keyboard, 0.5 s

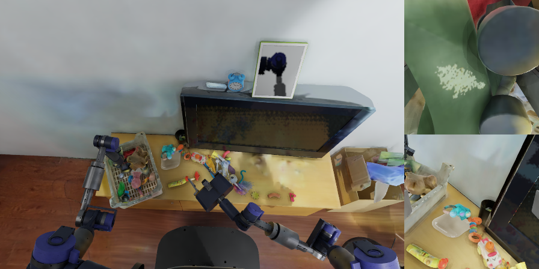R -18 1104 371, -60 24 77, 73 -25 64, 90. L -500 1337 537, -3 100 9, 78 8 -62, 67. Camera 1436, 0 88 47, 100 0 0

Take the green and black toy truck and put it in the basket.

R> x1 L> d2 r1 w2 k1 z11
